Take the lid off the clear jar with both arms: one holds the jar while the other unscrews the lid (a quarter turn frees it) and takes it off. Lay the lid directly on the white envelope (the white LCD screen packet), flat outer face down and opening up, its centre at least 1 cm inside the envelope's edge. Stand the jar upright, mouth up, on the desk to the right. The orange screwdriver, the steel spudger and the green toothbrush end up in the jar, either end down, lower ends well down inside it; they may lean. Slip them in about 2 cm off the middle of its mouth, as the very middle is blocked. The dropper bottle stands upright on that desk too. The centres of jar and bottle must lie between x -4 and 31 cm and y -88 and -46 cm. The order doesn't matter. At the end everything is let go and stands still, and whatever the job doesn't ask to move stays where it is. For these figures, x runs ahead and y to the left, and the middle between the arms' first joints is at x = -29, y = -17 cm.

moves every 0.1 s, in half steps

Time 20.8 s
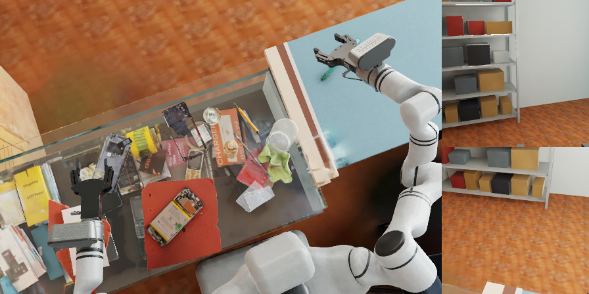C580 R574780369455560566582498557062e624771282 L428775291490526596600502510062e462793187

R480496479497500497500
R460492455493498496500
R450484448496494494500
R471490467
R471490467497498495500
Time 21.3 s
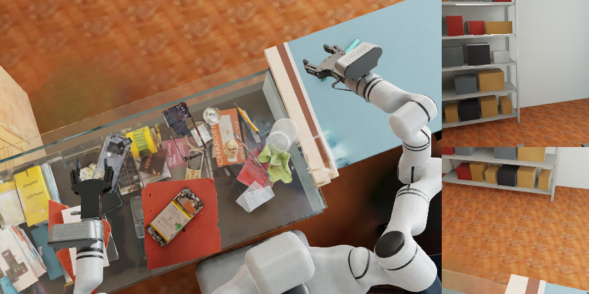C580 R566778359456564563581499558062e621769284 L428775291490526596600502510062e462793187

R463490454493498496500
R451482446496494494500
R469490467497498495500
R468490468497496495500
R462488456496498494500
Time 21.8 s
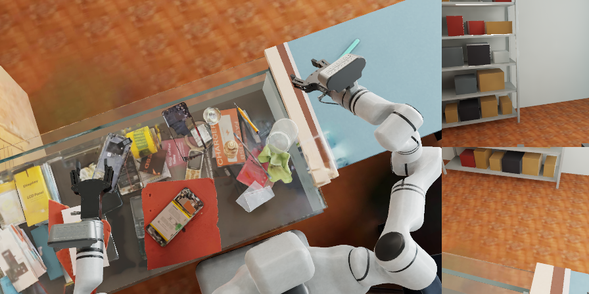C580 R556776348457569559581499559062e616764289 L428775291490526596600502510062e462793187

R450482448496496494500
R466488468497496495500
R468488468497496495500e494462517
R460490455493498496500e491450522
R451482450496496494500
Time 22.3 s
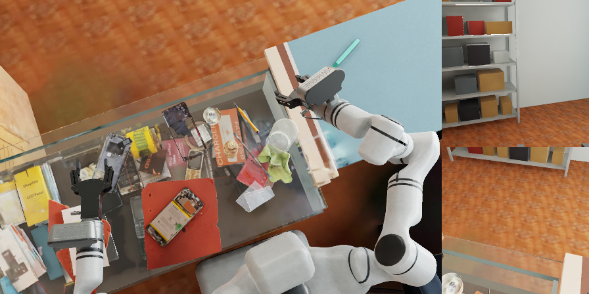C580 R546774337459574554580500561062e610755295 L428775291490526596600502510062e462793187

R470486469499496496500
R466488468499494496500e487458513
R458492455494498494500e478444516
R452482448496496494500
R470486469
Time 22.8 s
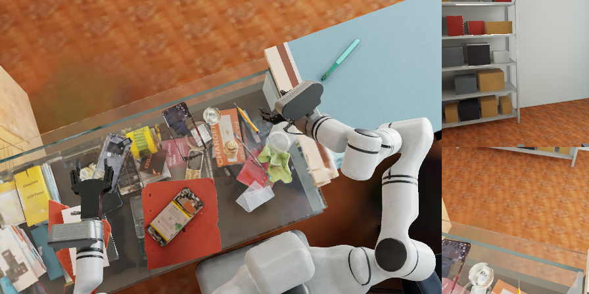C580 R536771327461577550578499562062e602744299 L428775291490526596600502510062e462793187

R470492463497496497500e481458506
R464496448494498494500e471444505
R458486444496494494500
R473490466
R475502460495498496500
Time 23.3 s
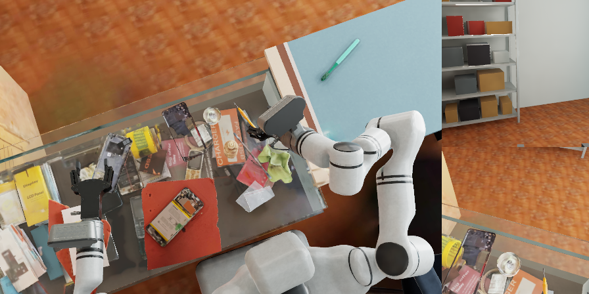C580 R529770316463580546577499564062e593735300 L428775291490526596600502510062e462793187

R472510444492500493500e470452496
R463508433492494493500e466444493
R472516444494496494500
R480534447492498493500
R483540450490498492500e477484494
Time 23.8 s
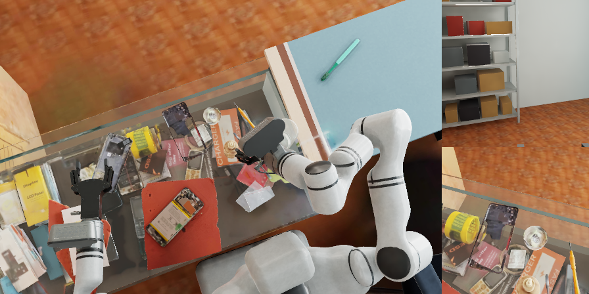C580 R522776301467586538576500565062e584729298 L428775291490526596600502510062e462793187

R489522471495498496500e499472496
R496518488499500497500
R501528492497500497500
R500532487
R501528492497500497500e504498499
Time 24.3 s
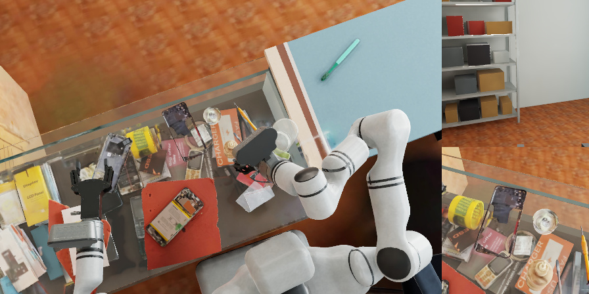C580 R521783297469588536576500565062e584728298 L428775291490526596600502510062e462793187

R501522492e504490499
R499512496498502499500
R499512496
R499514496497500497500
R499516496
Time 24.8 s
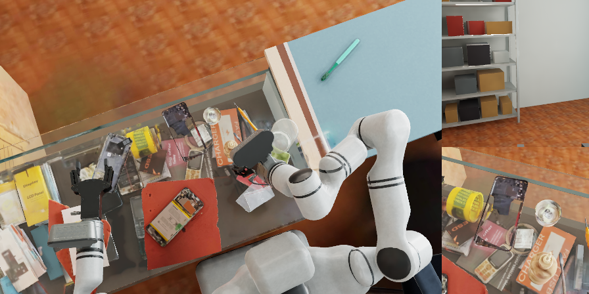C580 R521786296471589534576500565062e584728298 L428775291490526596600502510062e462793187

R499516496
R501510496
R501504498
hold
hold
R487524515504500506500
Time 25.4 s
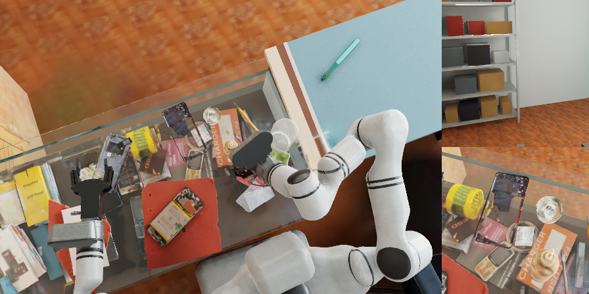C580 R520788296471589535576500565062e583729298 L428775291490526596600502510062e462793187

R473546529511500510500
R480542521508500507500
R480540516504500506500
R475546523505500504500
R479546520
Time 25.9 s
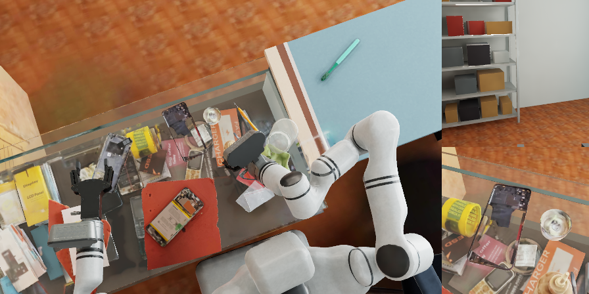C580 R514799303466585541576499565062e584738299 L428775291490526596600502510062e462793187

R481538519
R487530515
R490524511
R496512505498500499463
R499504502498500499463
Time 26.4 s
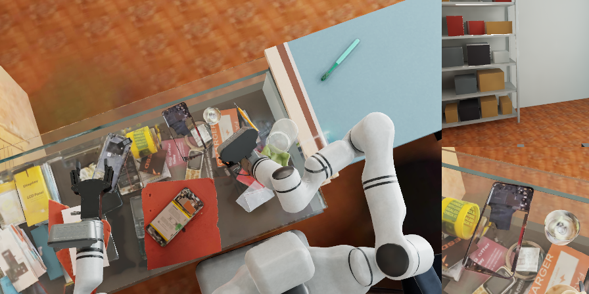C580 R511805306466585540576500565044e584742298 L428775291490526596600502510062e462793187

R500502500500500500476
R502502501500500500488
R502500501500500500488
R501500498500500500488
R503476499
R502452501
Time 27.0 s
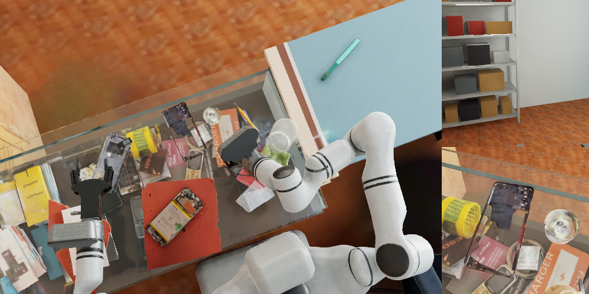C580 R512802305466585540576500565037e584741298 L428775291490526596600502510062e462793187

R498436506
R501436504
R501462503e494486498
R501488503e496502499
hold
